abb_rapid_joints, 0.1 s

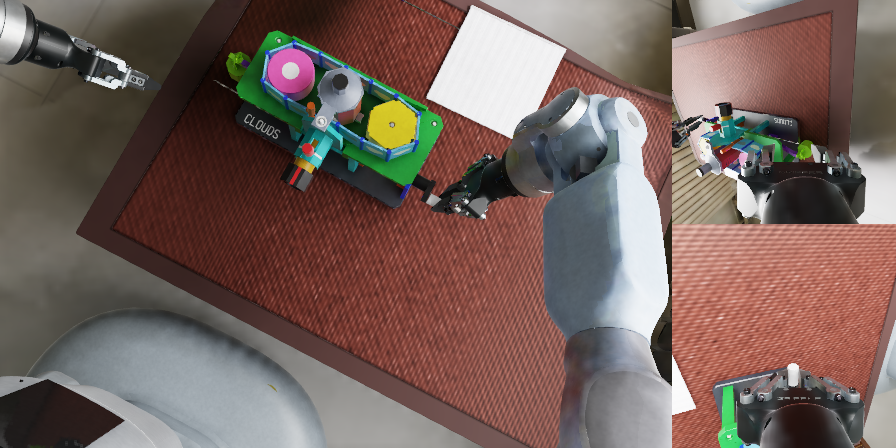R joints 18 54 -76 53 -144 13 76, 500 -215 77, -28 37 -89, -95 4 31, 15. L joints -31 -15 82 -107 50 -37 14, 448 209 192, 27 -51 -82, 11 86 -50, 53. Camera 266 -169 1118, 13 7 -99, 45 -89 0
T_ROB_R: MoveAbsJ [17.6,53.7,-75.7,53.5,-144.0,12.9,75.7], vmax, fine, tool0;
T_ROB_R: g_MoveTo 14.9;
T_ROB_L: MoveAbsJ [-31.2,-15.4,81.7,-107.2,50.2,-37.5,13.7], vmax, fine, tool0;
T_ROB_L: g_MoveTo 52.8;

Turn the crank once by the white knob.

T_ROB_R: MoveAbsJ [18.9,57.1,-77.4,47.1,-141.8,10.2,77.8], vmax, fine, tool0;
T_ROB_R: g_MoveTo 0.0;
T_ROB_L: g_MoveTo 53.1;
